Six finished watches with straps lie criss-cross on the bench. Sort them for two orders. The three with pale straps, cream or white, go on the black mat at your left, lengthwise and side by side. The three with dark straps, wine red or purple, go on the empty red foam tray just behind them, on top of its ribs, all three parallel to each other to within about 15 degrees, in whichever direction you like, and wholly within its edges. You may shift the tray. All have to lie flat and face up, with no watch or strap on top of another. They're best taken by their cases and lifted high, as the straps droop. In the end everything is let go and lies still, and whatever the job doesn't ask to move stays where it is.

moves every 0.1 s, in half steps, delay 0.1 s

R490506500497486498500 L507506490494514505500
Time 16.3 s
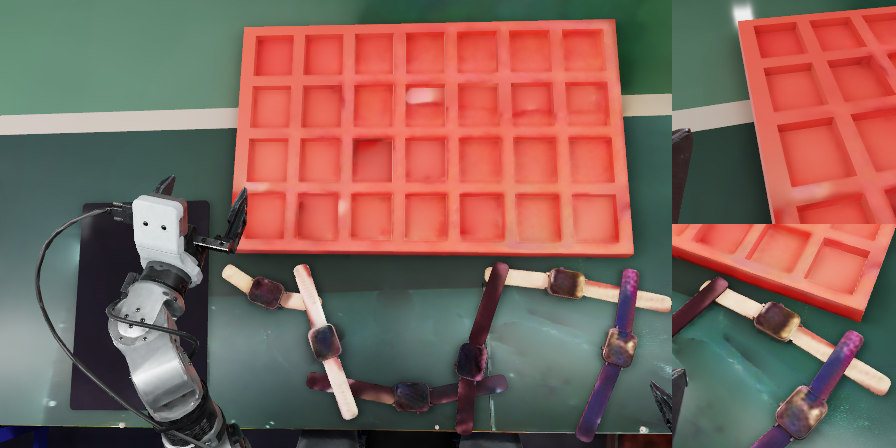C576 R569664253469558575593501538083e570656185 L446670303523533592597497477082e447676227

R482512501495474496500 L513510482486528509500
R474518501493464492500 L521516476482536511500
R473518502493464492500 L525520474480538510500
R472518501494462491500 L526520472482538511500
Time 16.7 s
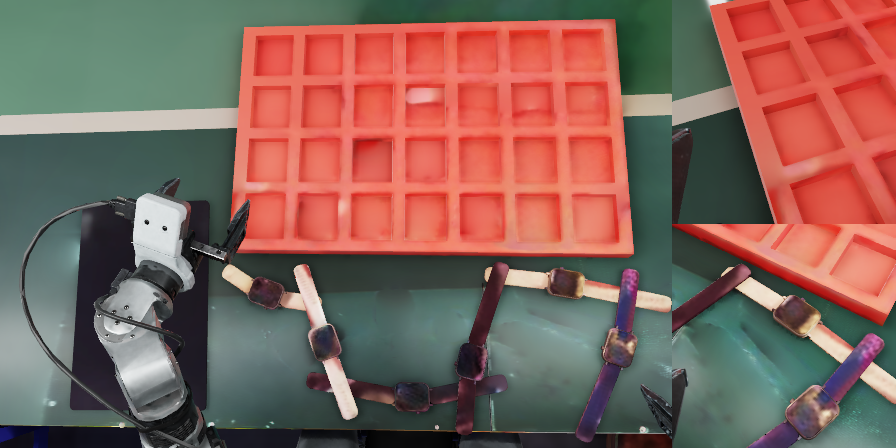C576 R566666253460561568586500551083e571655185 L448671300534541585593501463082e442674226

R472518501494462491500 L523516473482538514500
R473518499494462491494e518474506 L522516474483536515500
R473518499494462491494e518470509 L521516473485534516500
R472518501496462492495 L519512475487534518494
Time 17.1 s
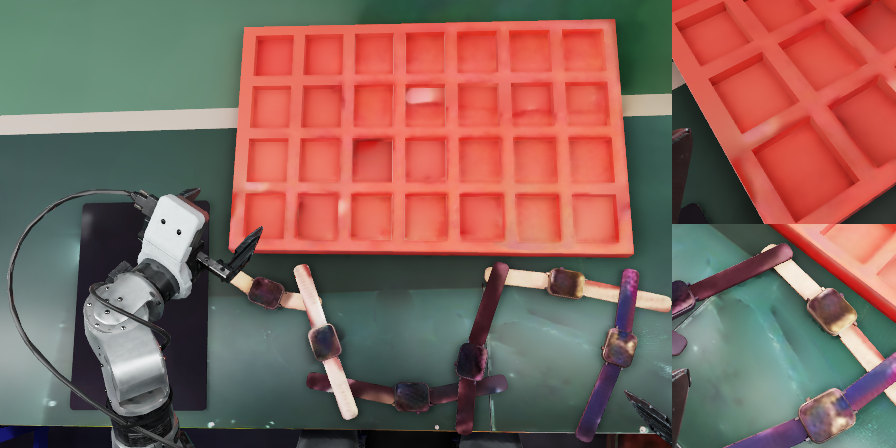C576 R561670253449568553571497571077e574651187 L453675295548554569580504440082e435669226

R469516504499462492500 L519512475487534518494
R470516503499464492500 L517512475487532518495
R473516502500464490500 L518510476489532517500
R473516502500464490495e517474523 L515508477491532518500
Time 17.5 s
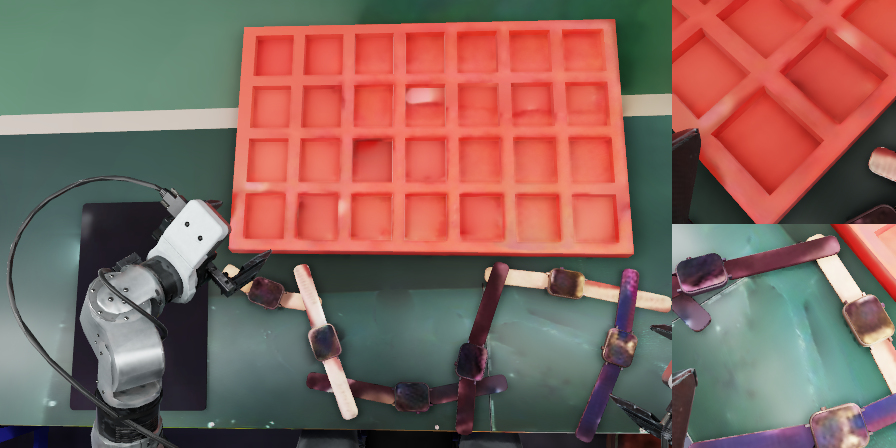C576 R557673254443570542556496583076e577648190 L456677291554564555567507426076e431665226

R473516502501462488495e519470525 L515506477493532520500
R472514504501462488500 L515506477494532521500
R469512504502464494500 L514506478495530519500
R471514505502464491500 L514506478497530520495
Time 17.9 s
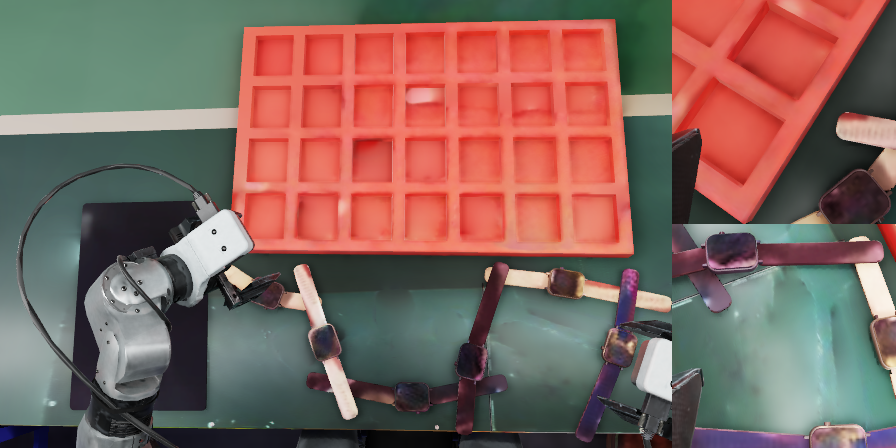C576 R552676254440575529536493593071e580644195 L460679286556573539549509414076e428661227

R473516502502464491500 L513506480499530522495e481464505
R473516502501462488494e512476537 L510506480500532523495e482460507
R474516501501462488494e511472538 L514506478497534520500
R473514502503462490495 L520506477498534519500
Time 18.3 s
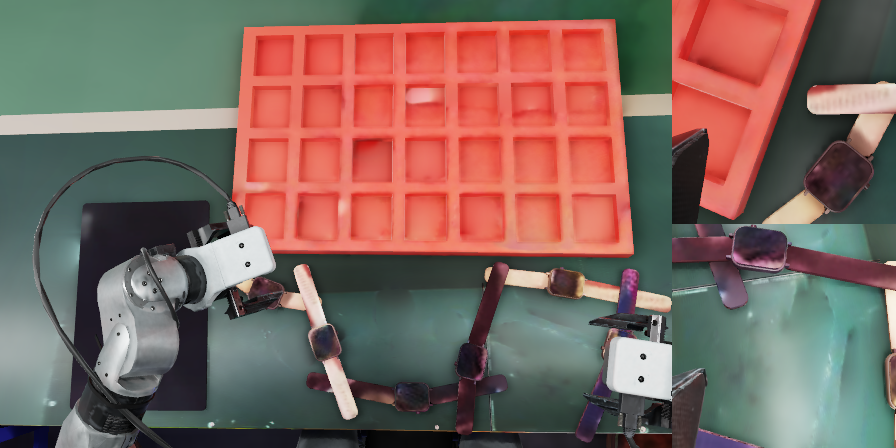C576 R548679255441579515514491599067e581642201 L463682281551582526529512405070e426655228

R469514501503464492500 L514506478500534520500
R473516499502464491500 L510506480501534521500
R474516498501462488500 L508506483503534522500e493466512
R475516496501462488500e499490544 L508506483505534524495e493464512
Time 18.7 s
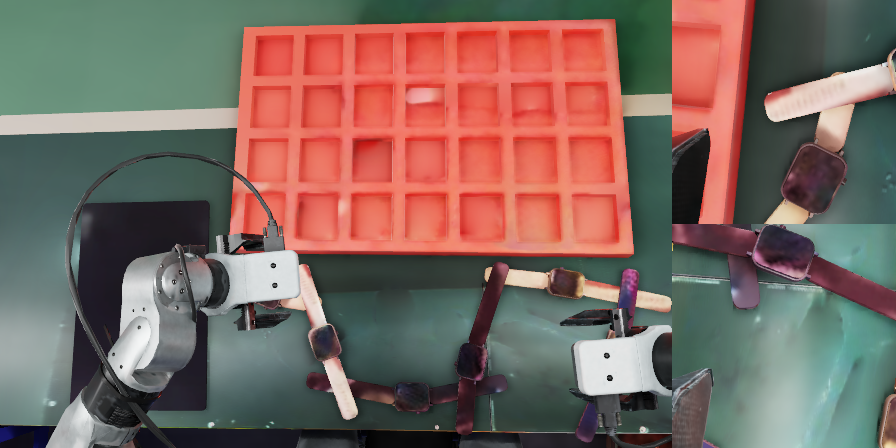C576 R543681255443582504491489599064e582640208 L467684276546588513505512401070e425652230

R475518496501460488500e499492544 L510508480503534522495
R476518495501462488494 L518510476501538518495
R474518495501462488494 L510506480504538521500
R475518493501460488495 L509506484507538520500e502476517
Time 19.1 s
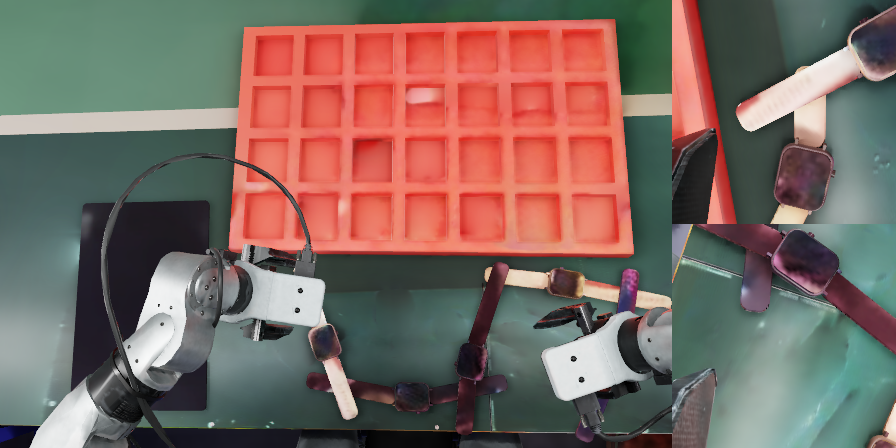C576 R538684255450586493467488594060e582640216 L469686271536593503480511403064e425648233

R474516495502460487500 L509506484509538522500e502474517
R475516496502458487500e488502546 L511508483507538520500
R477516497504460485500e486496548 L513510480505540519500
R478516493504458485500 L509508484508540519500
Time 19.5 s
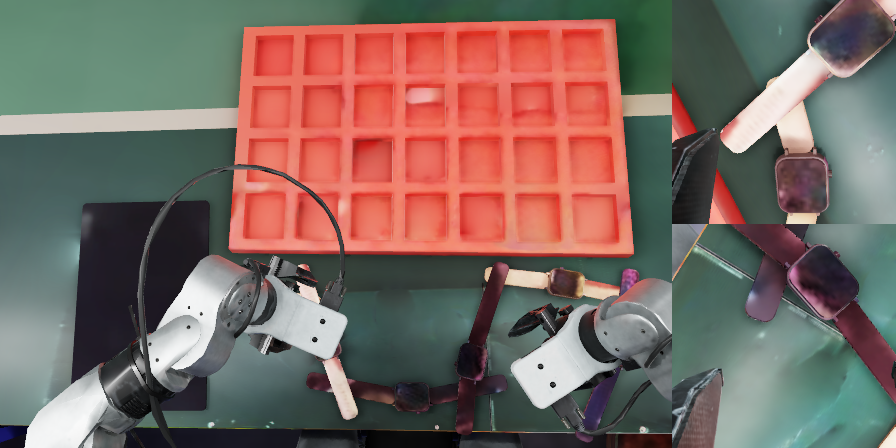C576 R533687255459590483444490583057e579643224 L472688267525597497455509411064e426645236

R476518492504460488500 L508506486511540518500e508480519
R475514496507460488494 L508506489512540517494e508476519
R477512500508460489494e480498543 L510508487512540517494
R486506502507474490500e489484532 L506508492509524512500
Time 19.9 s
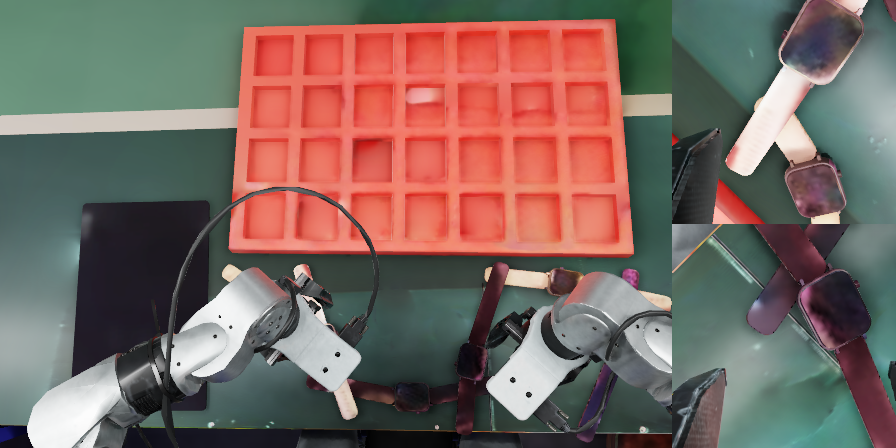C576 R529690253472593477424493564052e576645231 L474690262512599496431506428059e428642239

R488508499506476492500 L507504498510522510500
R484510498505476494500 L506502499513522510500e509482514
R480506503508474496500 L507502500513524510500e509478517
R485506503506476495500e487486528 L505504496511522508500
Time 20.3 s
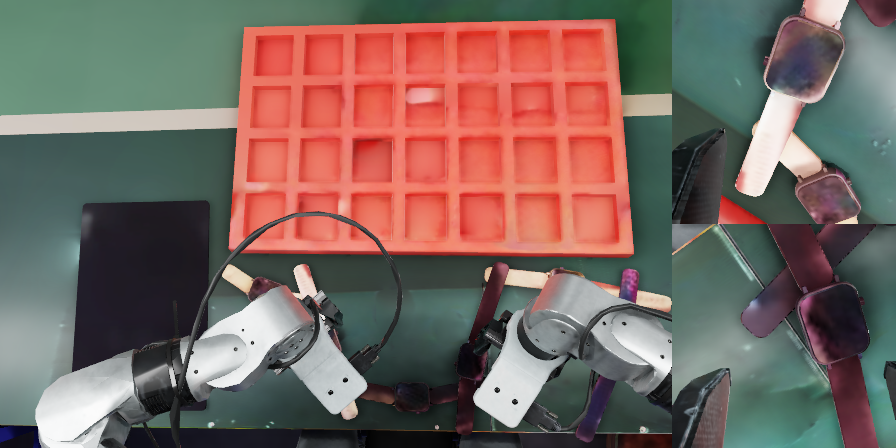C576 R526692252480595476415495552052e574644236 L475691260505600500420504440058e429642242

R489506504506480495500e488478526 L505510496510520507500
R486506502505480496500 L510506500511522506500
R487508498504484498500 L508502506512518504500
R486504505506486499494 L507500508512514504495e510484513
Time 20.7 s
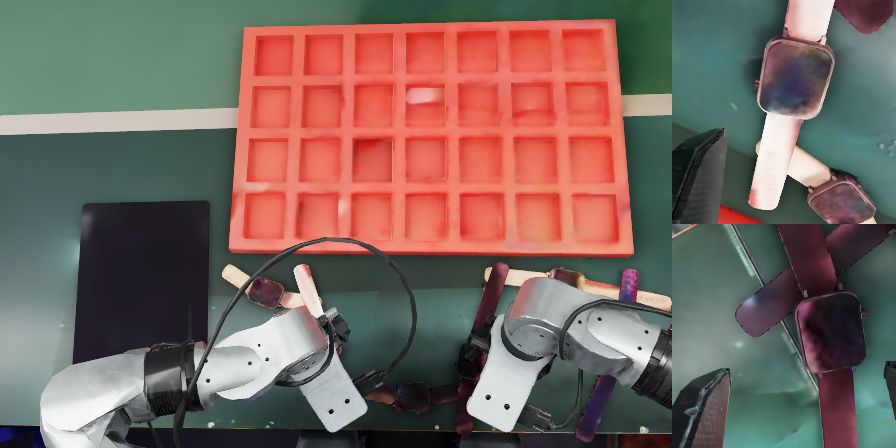C576 R525694252485596476410497543052e572642239 L476694257501600501413502450058e430640243

R490502507506488499494e491482518 L507502508512512504495e510482513
R488502509506488499500e490478520 L506504505510510503500
R492504504506488499500 L506508502508510503500
R488506499502490501500 L507504508509510502500
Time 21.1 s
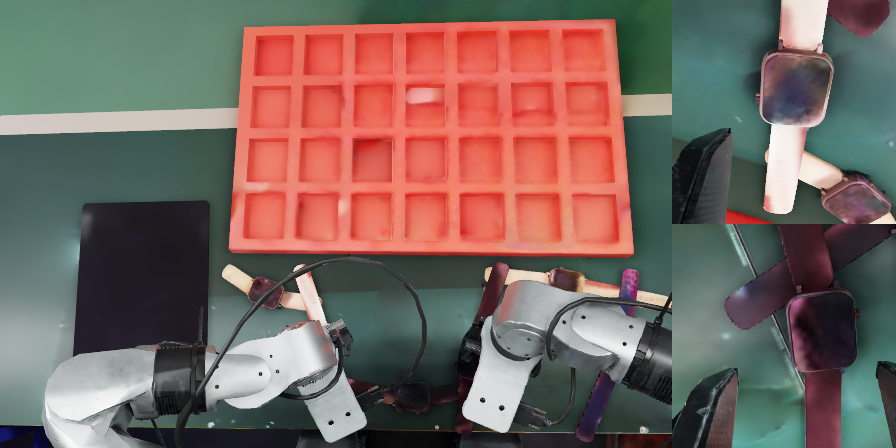C576 R524696252489597477407498536046e570641242 L476695256498600505409500459054e432639245

R489502504504490501500 L508502509509508502500
R490500507504492501500 L506502512510506500500
R491500508504494501500e492484514 L506502512508504499500e508488509
R491502508504494501500e492482514 L504504511507504500500e508486509
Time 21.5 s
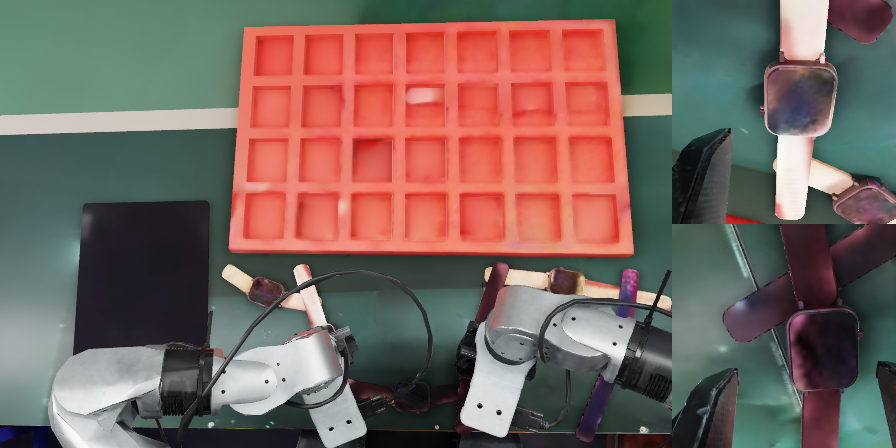C576 R523698252490597477405498532046e569641243 L477697255497600507406500465054e433639246

R492504507504494501500 L505506506506504499500
R492506501 L505510504
R491502506504496501500 L506506509506502499500
R492498507 L506502512507500500500
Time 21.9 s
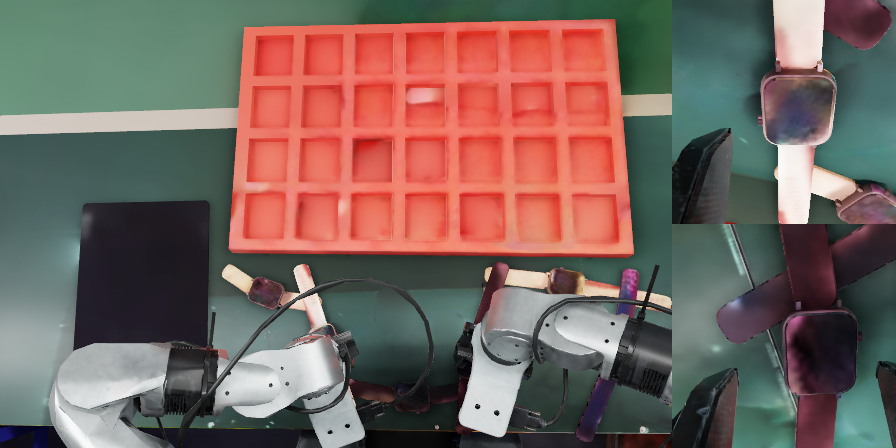C576 R523699252491597478405498530046e568640244 L477698254496600508406499467054e434638247

R492496507 L505498514506500499500
R492494507 L503496515507498498500
R494494505 L503496512
R494494505 L503496512504498498500
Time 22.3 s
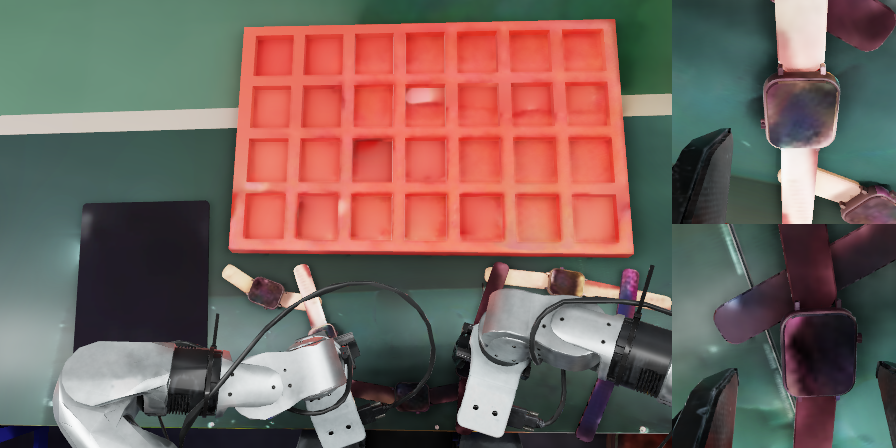C576 R523700252492597478404499530046e568641244 L477699255496600509405499468054e434639247

R495494506 L503496510
R496494505 L503496510
R496496502 L502498504
hold
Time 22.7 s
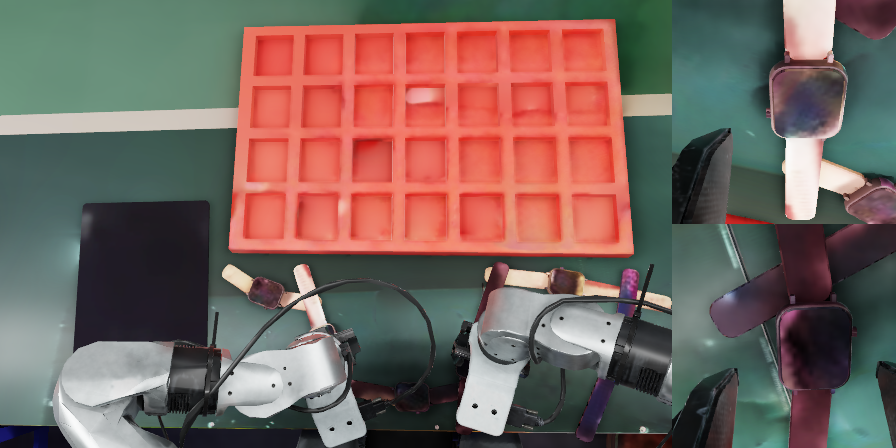C576 R522699252492597479404498529046e568640245 L477698256496599510405500467054e434639247

hold
hold
hold
R496508502501498498500 L498508503502500501500
R494516505 L498516506503502502500
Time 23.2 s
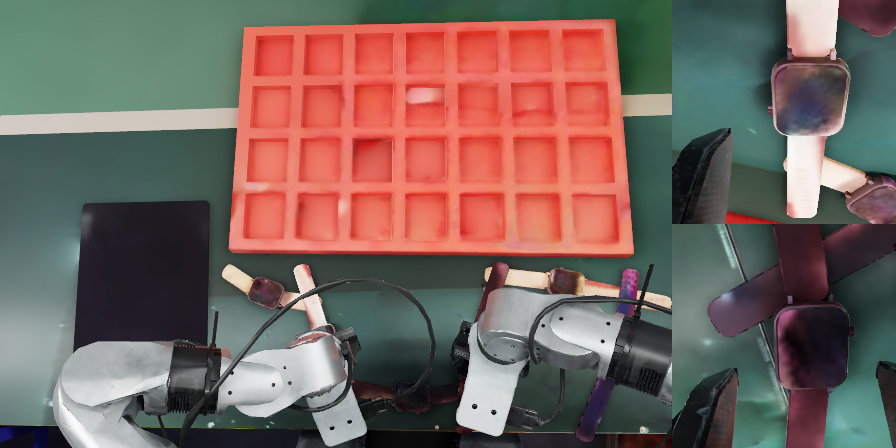C576 R522699252491597479404497529046e567641245 L477698256497599511406500467054e434639247

R495522506504496495500 L495522506
R501524506502498494500 L494522508505504504500
R500522503502498494500 L495520506
R503516502 L498514503
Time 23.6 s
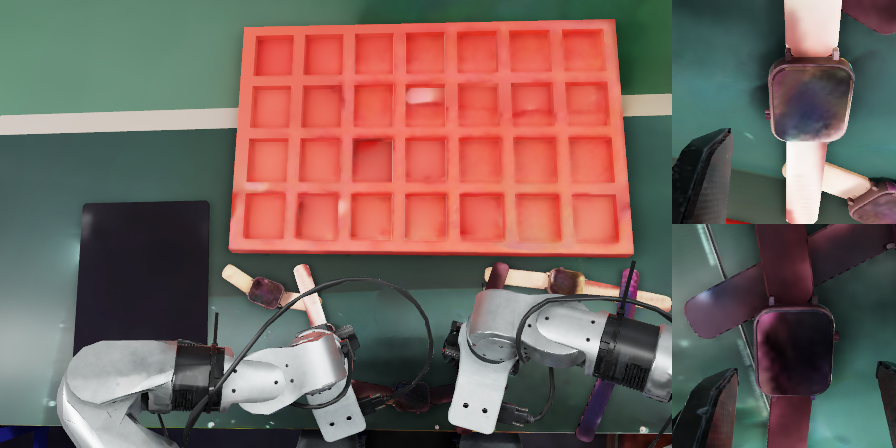C576 R520701253493598481404498526046e565642246 L477701258496599512405500468054e434640247

R506516499 L498514503
R507516498e498496503 L498514503
R505518496e496496505 L498516503
R507518498 L499514502
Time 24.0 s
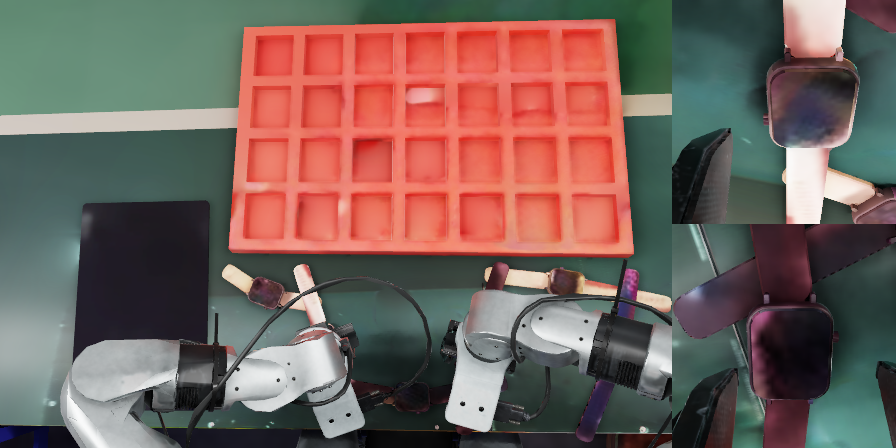C576 R520703254493598482403498526046e564643247 L476703258495599513405500468054e435641247

R507518498 L499514502
R506516499 L499514502
R504516498 L499514502
R505516496 L499512502
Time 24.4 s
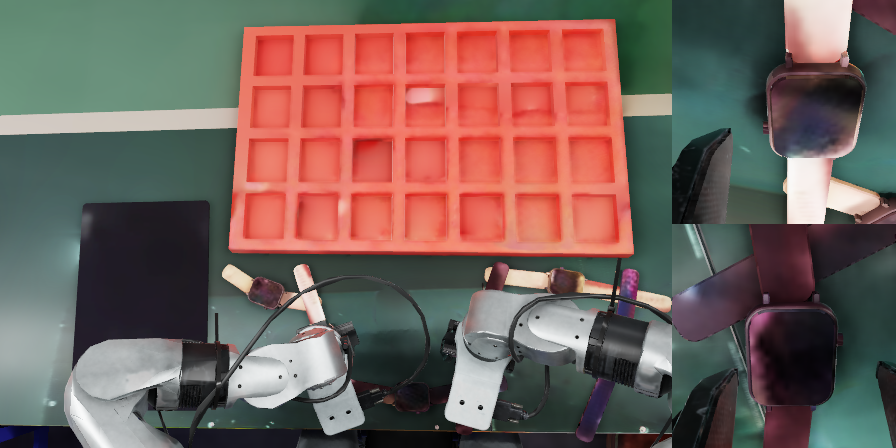C576 R520705254493598482404498526046e564643247 L476705259495599513405500468054e435642248

R505516496 L499512502
R508516496 L499514502
R506518495 L497514500
R506518495 L497514500
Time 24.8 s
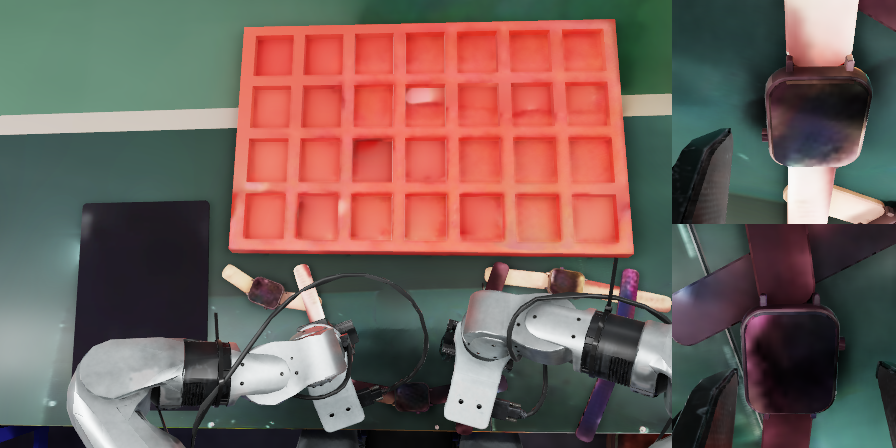C576 R520707254493598482404498526046e563644247 L476707260495599513405500468054e435643248

R505518496 L499512502
R505512496 L499510502
R506510495 L500506500
R506506495 L500504497
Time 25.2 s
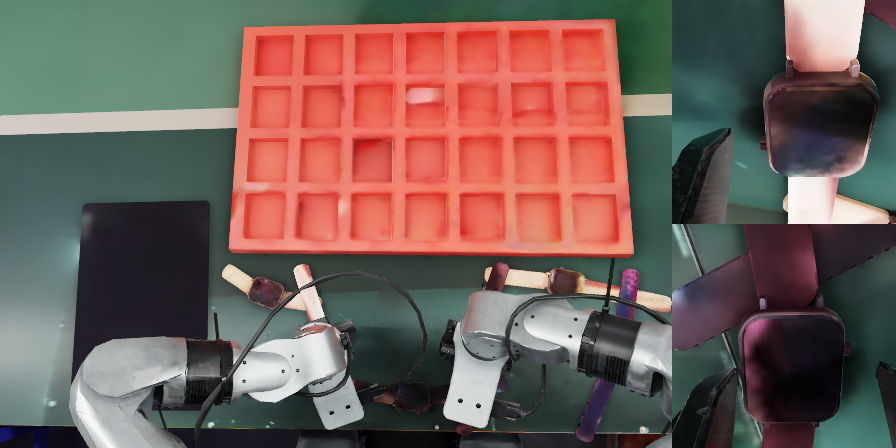C576 R520709254494598482404498526046e563645247 L476709260495599513405500468054e436643248

R506506495
R506506495 L500502497
R506506495
R505504496
R504502498
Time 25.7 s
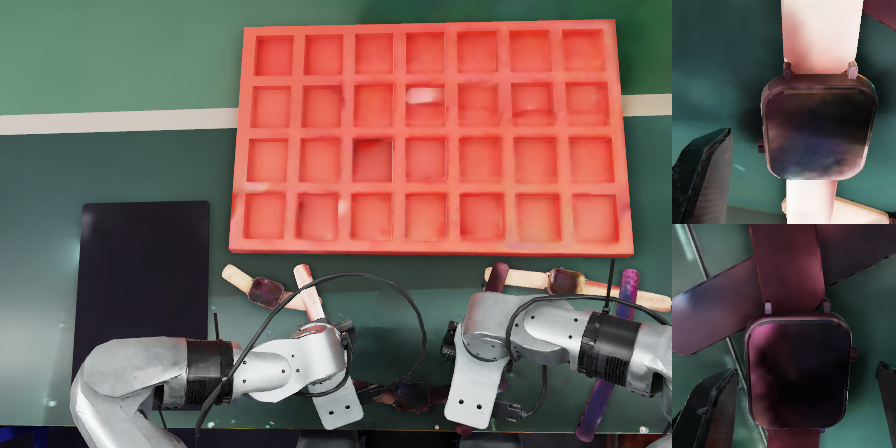C576 R520709254494598481404499526046e563645247 L476709260495599513405499468054e436643248

hold
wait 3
R500500500500500500460 L500500500500500500460
R500500500500500500460 L500500500500500500460
R500500500500500500465 L500500500500500500460
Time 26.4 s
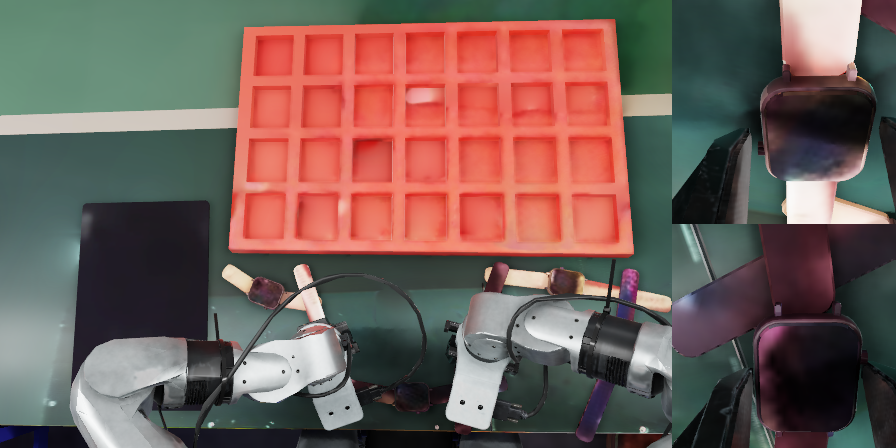C576 R521709254494598481404500526035e563645247 L476709260495599513405499469035e436643248

R500500500500500500465 L500500500500500500466
R500500500500500500465 L500500500500500500466
L500500500500500500466
R500488500 L500492500
R500476500 L500482500
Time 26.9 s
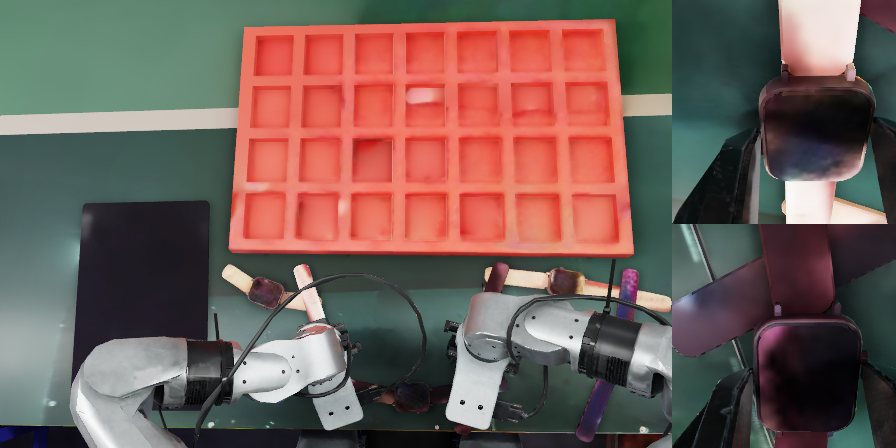C576 R521709254494598481404500526035e563645247 L476709260495599513405499469035e436643248

R497466500 L500474500
R492460501 L502468501500498497490
R492460501499500504490 L502470501
R493460500 L502470501
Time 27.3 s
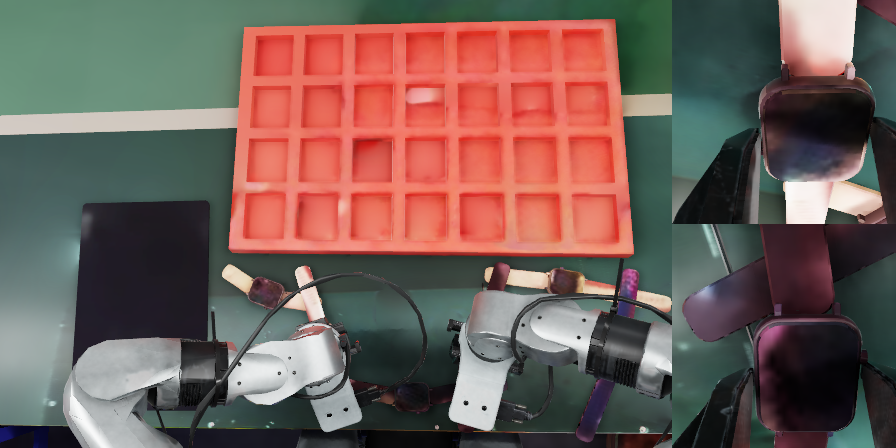C576 R521704254495598481404500526035e565642247 L476705260496599513405500469035e435641247

R493460500 L502470501500500497490
R493460500 L502470501
R493460502 L502470501
R493460502499500504490 L502470501500498497490
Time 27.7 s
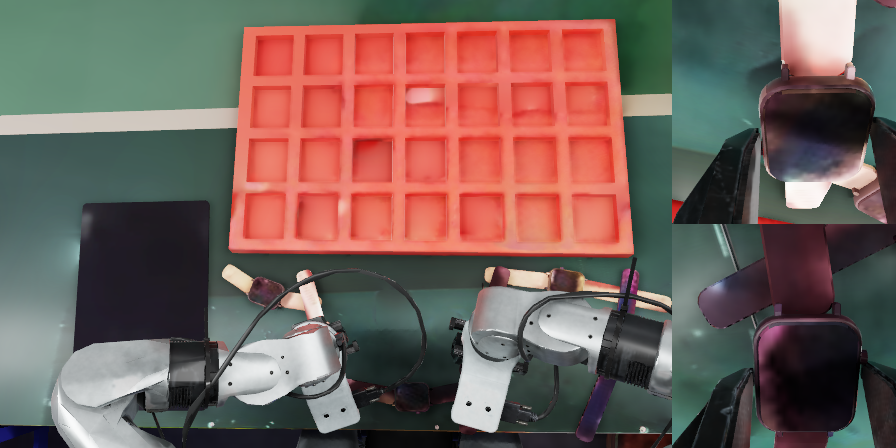C576 R521699254494598481404500526035e566639247 L476701260497599513405501470035e433639247

R493460502 L499470502
R495460504499502504490 L498470503501500496490
R495458504e500466503 L498470503
R495458504498502503490e500464503 L496470505
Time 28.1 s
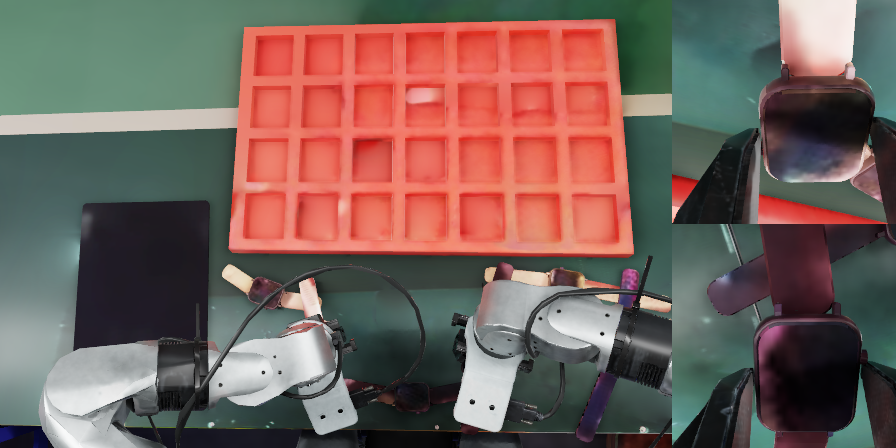C576 R521692255493598481404498527035e567635247 L475696260498599514405502470035e432635245

R496464499 L499470504500500497490
R497470500495506504490 L494474505
R500466507498510503490 L488476506501502498490
R499462514499514504490 L484476508
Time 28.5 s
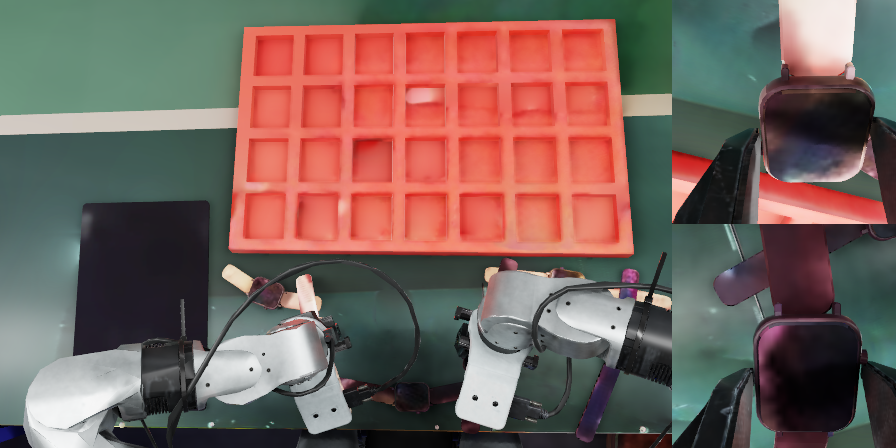C576 R522688255492598480405498530035e567631247 L474692261499599514405503470035e430633244

R497462518499514504490 L486476509502504497490
R497464518500514503490e498468499 L487478508
R499470524502518504490e498470499 L482482511503502500490
R502478527500522503490 L476484515504504501490
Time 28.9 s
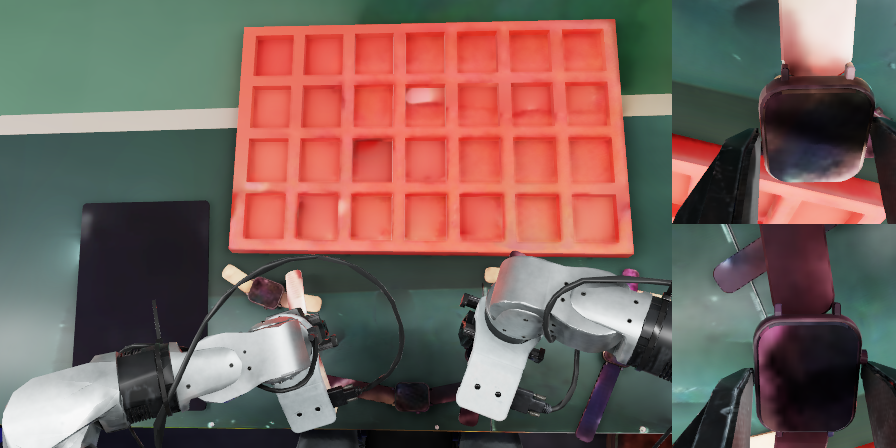C576 R522682258489598481407497536035e568628246 L471689261500599515404504473035e428630240

R504484528498526503490 L472486517504504501490
R501480531499524504490 L472488517504504501490
R503484532500526503490 L471492518506506502490
R502486534502526504490 L470494520506506502490
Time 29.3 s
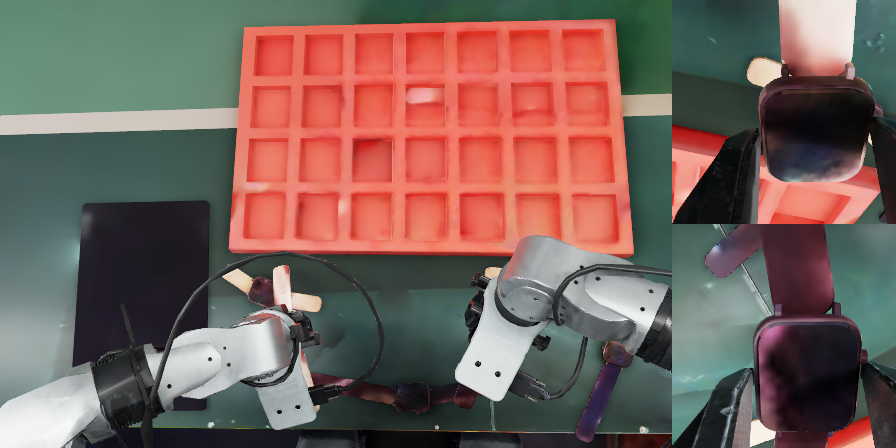C576 R523680262486597481413497548035e568625245 L467687262499599516403503476035e426628237

R502488537503526502490 L469494521508506503490
R501488536504524505490 L468494519508504503490
R499490537504526505490 L467496517506504502490
R499490537504526505490e494486505 L467496517506504502490
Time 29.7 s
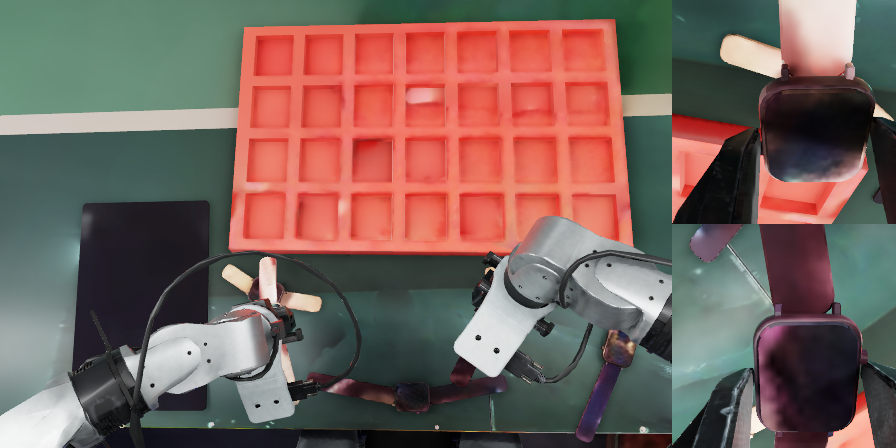C576 R524680267483597484420496560035e568625245 L462687265498598519402502481035e424627234

R501492538503528502490e492486504 L467498517505504504490
R503494532502526501490 L468498516505504504490
R504498531499526502490 L465498516505504504490
R503494532500526503490 L463496515505502504490
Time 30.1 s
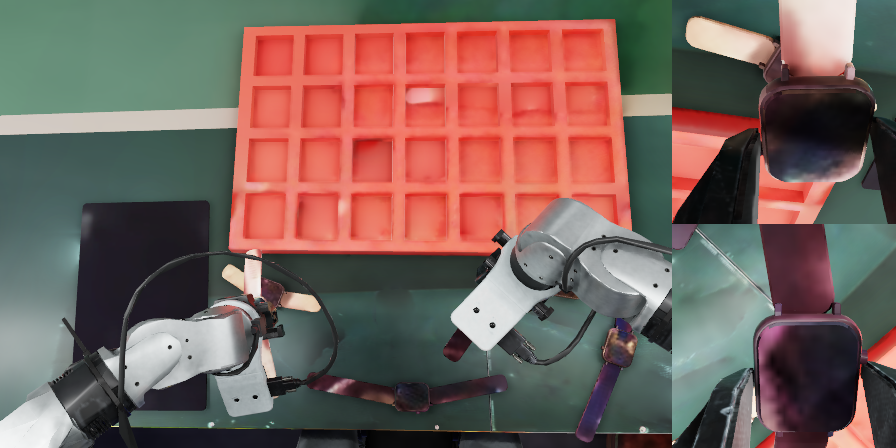C576 R525679272481597487430495571035e567624246 L456687267498598522401501485035e423626231

R503492535503526502490 L463496515505502504490
R503492535503526502490 L465496513503502502490
R502492534502524501490 L463496515503504502490
R501492536502526501490 L462496514
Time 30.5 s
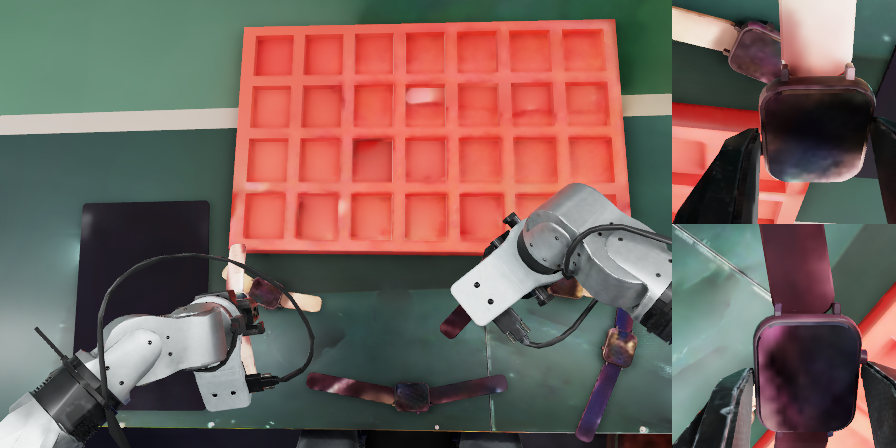C576 R527680277479597490442496581035e566624247 L450687268496597523401499488035e422625228

R502490537503526502490 L462496514503502502490
R503490535503526502490 L463496512503502502490
R504488538503526502490 L463496512
R502488537503526502490 L463496512502502504490
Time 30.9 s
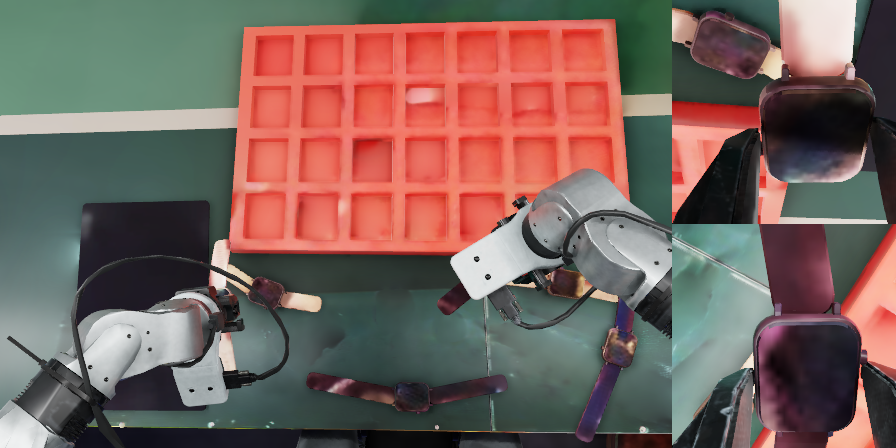C576 R528680281479597493453496588035e565625248 L445687269496597524400498491035e422625227

R504486538503526502490 L462496511
R502486537503526502490 L463494512502500504490
R501486538503526502490 L463496512503500502490
R502488537503526502490 L463498512
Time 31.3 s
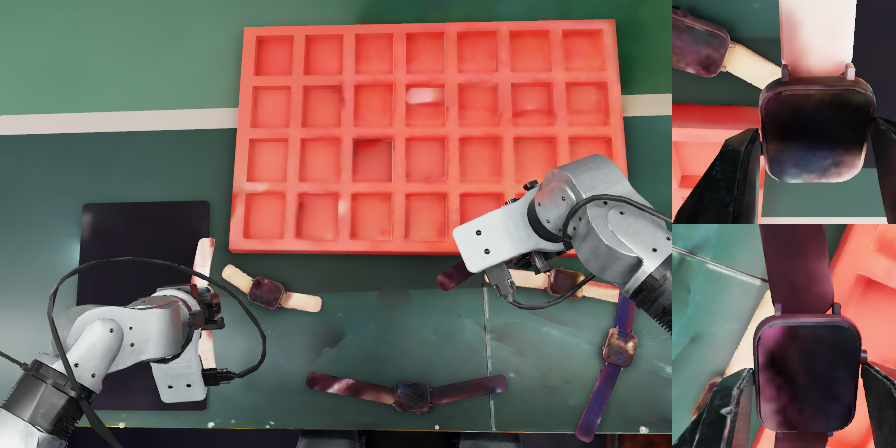C576 R530681286479598495466497594035e563625249 L440687270494597524400496493035e421625226

R503488540503526502490 L460498513503500502490
R504486538503526502490 L462498511500500503490
R504492538503526502490 L463504509
R504496538503526502490 L466510509499500502490
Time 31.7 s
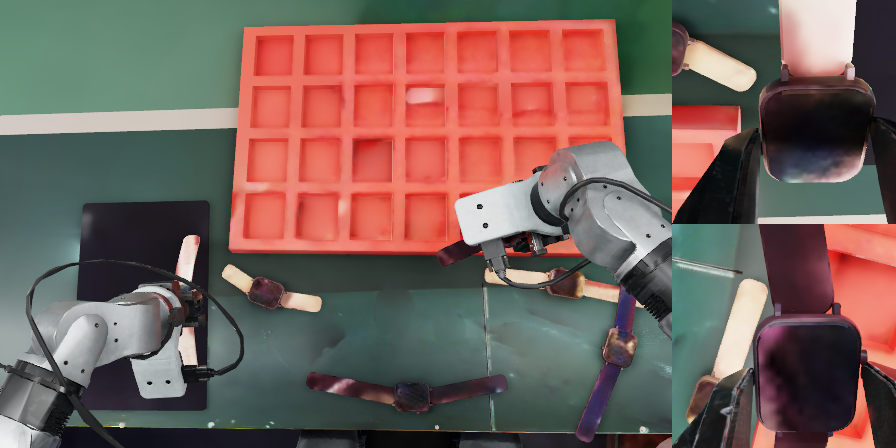C576 R531681291479598498480498598035e561626251 L434688271493597524400494495035e421625226

R503502540503526502490 L467514510
R505502536503526502490 L470514510499500502490
R505510529502522501490 L474516508
R503516522503516500490 L481520505497498500490
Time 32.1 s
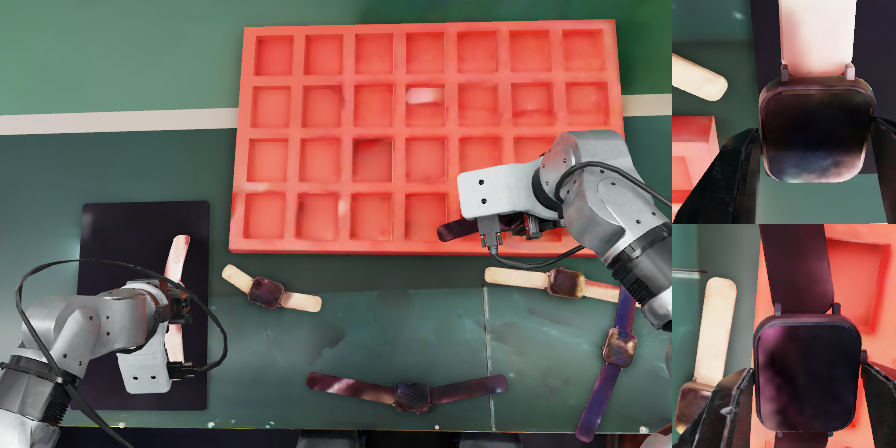C576 R532683296479598501493498600035e558628253 L430691272493597523400494497035e422626227

R501522518503512500490 L485522503496496499490
R502522517503510500490 L487522508
R504522518503510500490 L485520506498496499490
R502522514503508500490 L488520506
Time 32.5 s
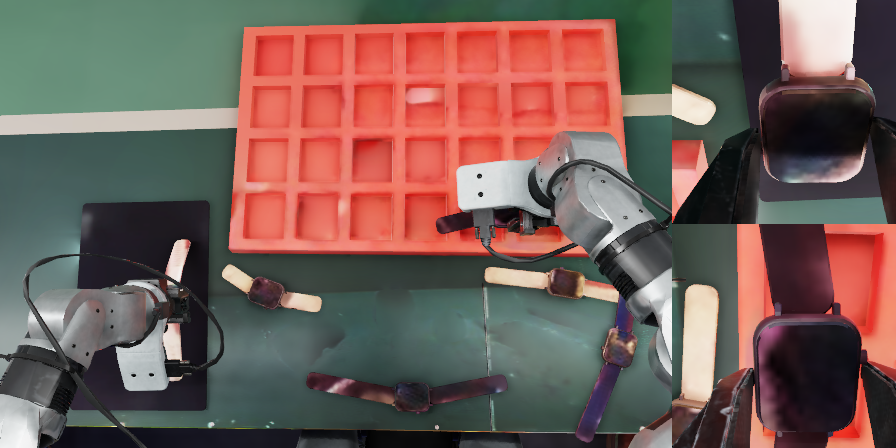C576 R532688297480598501499498600035e556631254 L428695272494598519400494498035e422627229

R503522510 L491520506500496500490
R502520507 L494520505
R501518508504500498490 L492518507500496500490
R501516508 L491516506
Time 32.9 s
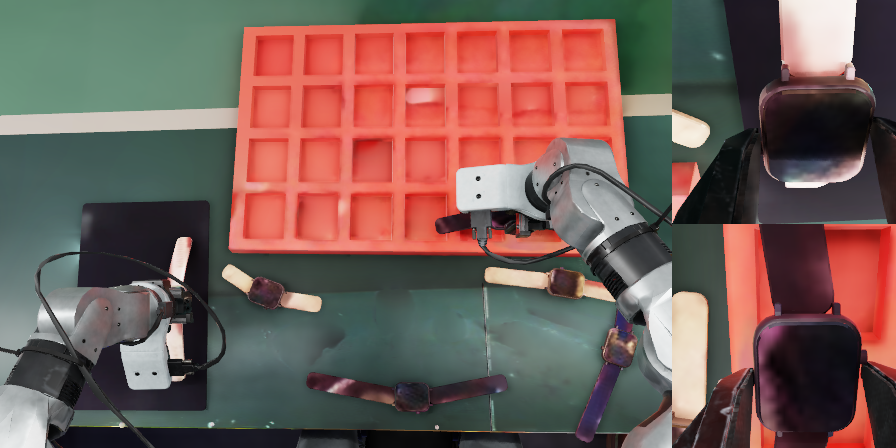C576 R532693298480598502502499600035e555634255 L428699272494598518400494498035e422629231

R503514510 L491514506
R504510508 L492510504
R501508508 L494510505500496500490
R501508508 L494510505
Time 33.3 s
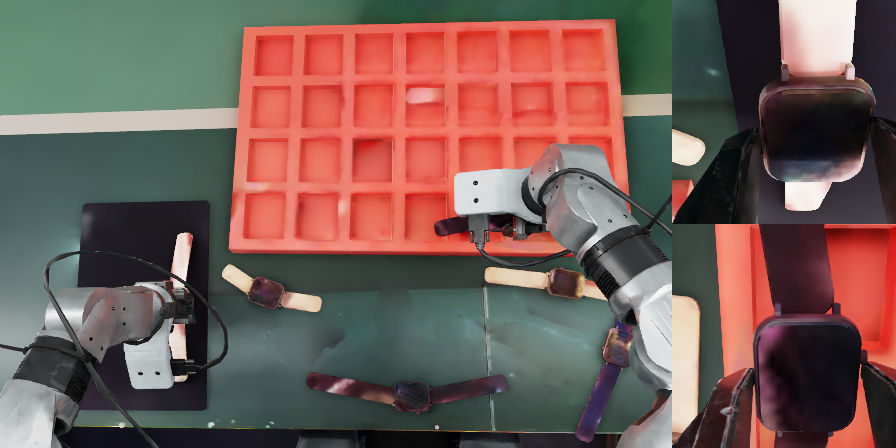C576 R532697298480598502502498600035e554636255 L428702272494598517400495498035e423630232

R501510508 L494510505
R504508508 L489508504
R504506508 L491506506
R502504507502502497490 L491506506
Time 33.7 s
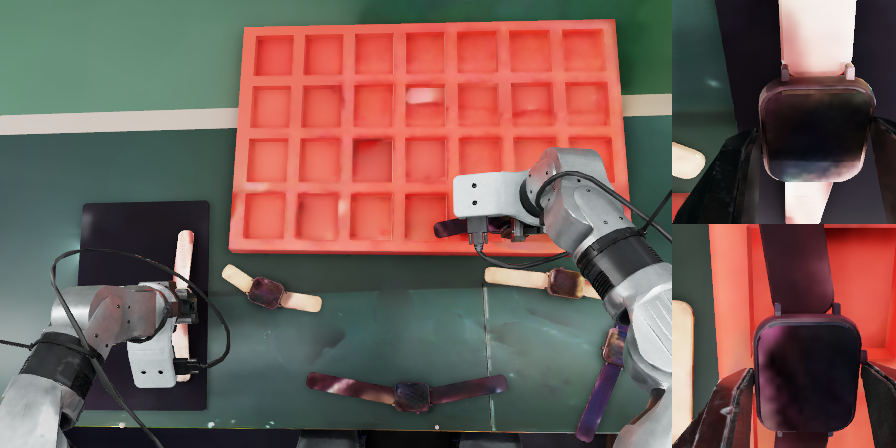C576 R532699298480598502502498600035e553638255 L428704272495599516400495498035e423631233

R502506507 L494506505
R502506507 L494506505500496500490
R504506508 L492506504
R502506507 L490506503
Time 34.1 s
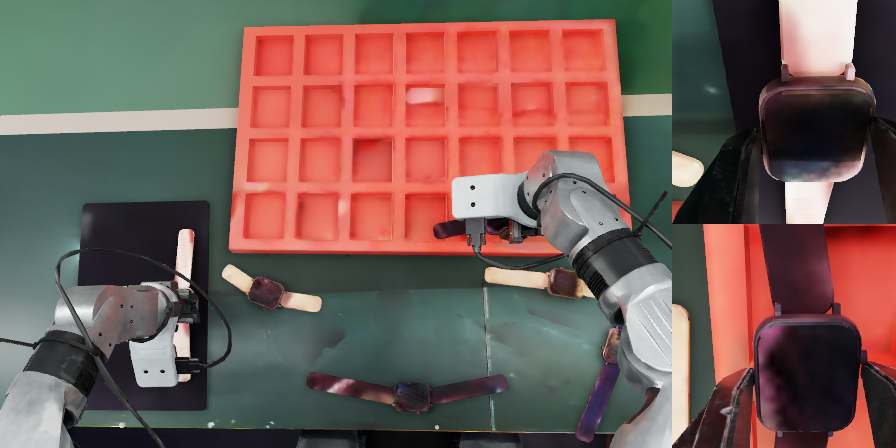C576 R532701298481598502502498600035e553639255 L428705272495599516400495498035e423632233

R502506507 L490506503
R502506507 L492506504
R502506507 L492506504
R502504507 L492506504
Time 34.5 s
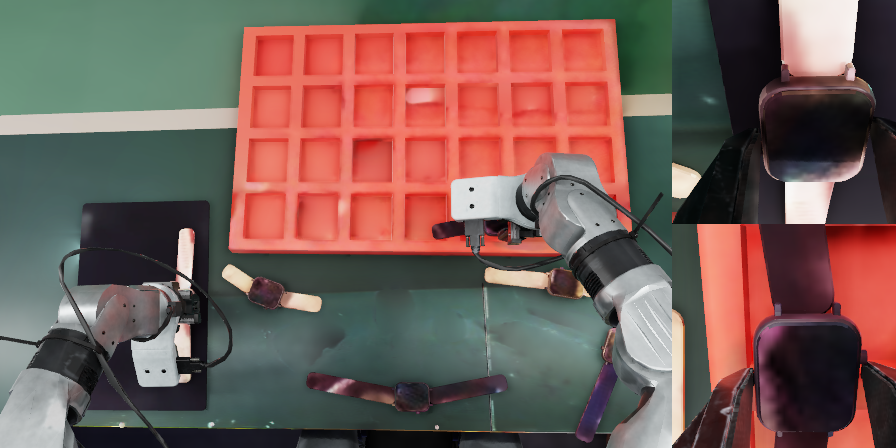C576 R532703298481598502502498600035e552640255 L428707272495599515400495498035e424632234

R502500507 L492504504
R502498507 L491500506
R502496507 L492498504
R502496507 L492498504
